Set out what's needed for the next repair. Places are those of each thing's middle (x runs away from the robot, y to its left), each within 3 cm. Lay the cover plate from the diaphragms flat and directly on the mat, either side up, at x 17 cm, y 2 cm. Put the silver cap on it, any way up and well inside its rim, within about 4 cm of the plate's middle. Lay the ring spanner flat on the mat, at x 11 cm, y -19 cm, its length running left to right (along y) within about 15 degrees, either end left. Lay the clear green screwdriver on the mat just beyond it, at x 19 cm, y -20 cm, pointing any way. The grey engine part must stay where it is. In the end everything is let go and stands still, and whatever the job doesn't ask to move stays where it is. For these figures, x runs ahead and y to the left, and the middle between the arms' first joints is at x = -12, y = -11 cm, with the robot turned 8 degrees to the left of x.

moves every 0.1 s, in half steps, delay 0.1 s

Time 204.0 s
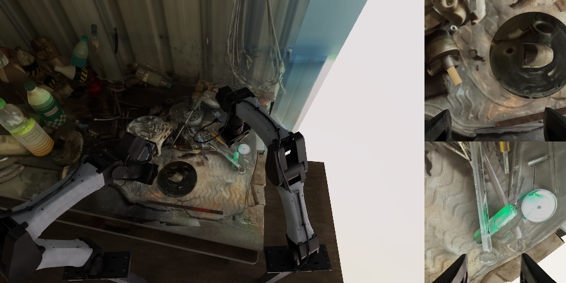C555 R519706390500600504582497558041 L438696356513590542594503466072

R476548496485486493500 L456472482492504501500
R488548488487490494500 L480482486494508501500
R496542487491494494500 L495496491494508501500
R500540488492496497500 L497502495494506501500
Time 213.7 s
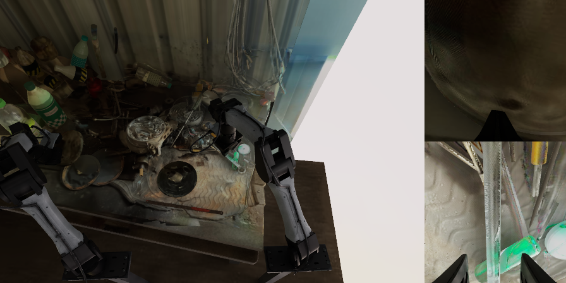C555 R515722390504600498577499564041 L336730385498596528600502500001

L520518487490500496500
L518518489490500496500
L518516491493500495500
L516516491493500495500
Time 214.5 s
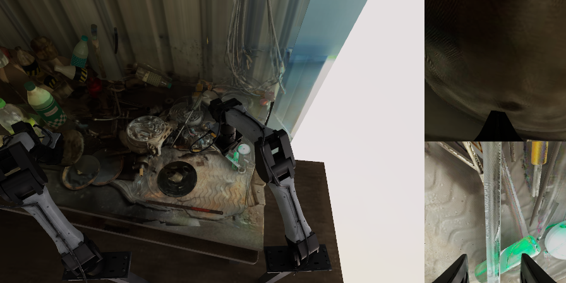C555 R515722390504600498577499564041 L336730385496596526600504501001

L514514490495502493500
L514514490495502495500
L514512490495502495500
L514512490495502495500
L514512490495502495500
L514512490495502495500
L514512490495502495500
L514512490495502495500
L510496490495502495500
L506480487495502495500
L508476467497502495500
L501472458
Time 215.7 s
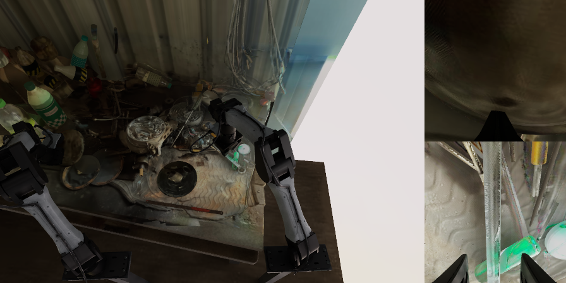C555 R515722390504600498577499564041 L338730384498597523600502500001

L494470452
L489474456
L479474468509500506500
L472472483511498508500
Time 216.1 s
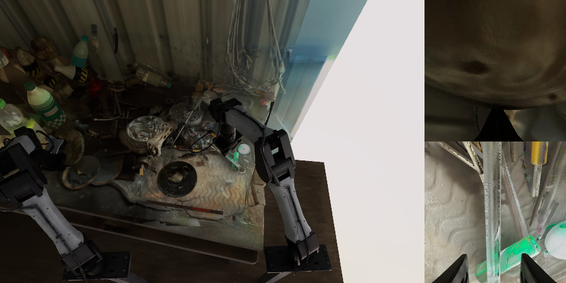C555 R515722390504600498577499564041 L342732378503598520600497499001

L472476485509498508500
L472482485505498509500
L472486487505496509500
L472490487505496509500
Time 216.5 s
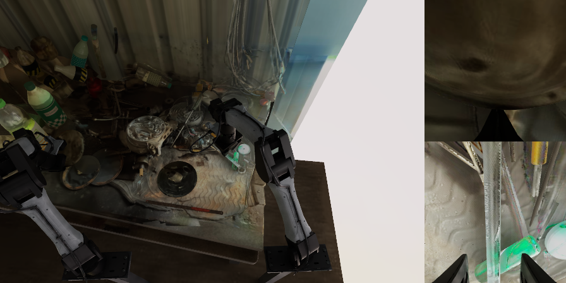C555 R515722390504600498577499564041 L342732378503597523600497498001

L472494487503496509500
L472498487503496509500
L472498487503496509500
L472498487503496509500
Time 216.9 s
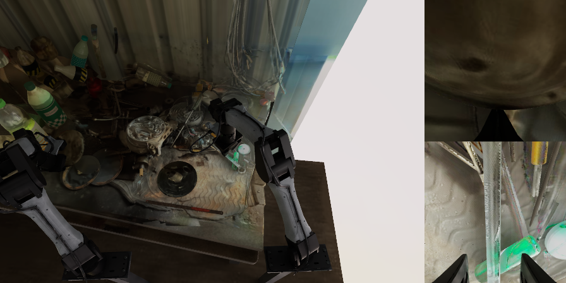C555 R515722390504600498577499564041 L342732378503597523600497498001

L472498487503496509500
L472498487503496509500
L472498487503496509500
L472498487503496509500
L472498487503496509500
L472498487503496509500
L472498487503496509500
L472498487501496508500
L472498487501496508500
L472498487501496508500
L472498487501496508500
L475488490501496508500
L479480490501496508500
L474480487501496508500
L466480484501496508500
L461480481501496508500
L464482484501496508500
L464484484501496506500
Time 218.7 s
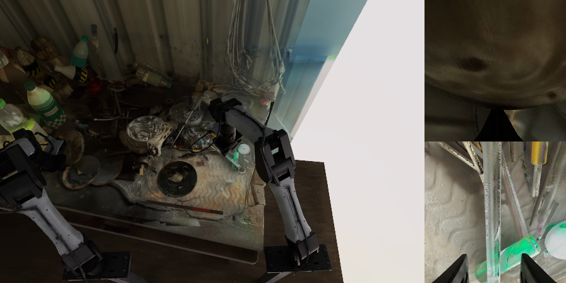C555 R515722390504600498577499564041 L342732378503597524600498498001

L466484484501496508500
L466484484501496508500
L464484484501496508500
L464484484501496508500
L464484484501496508500
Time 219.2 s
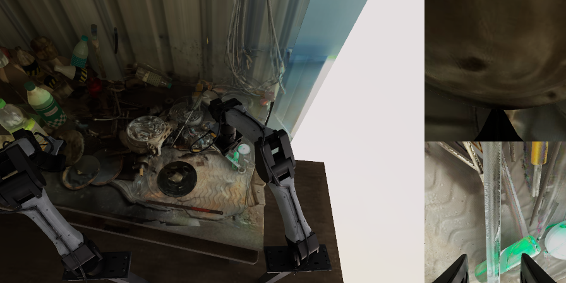C555 R515722390504600498577499564041 L342732378503597524600497497001

L468484484501494508500
L471484491501496508500
L478484498503498509500
L489482514507500507500
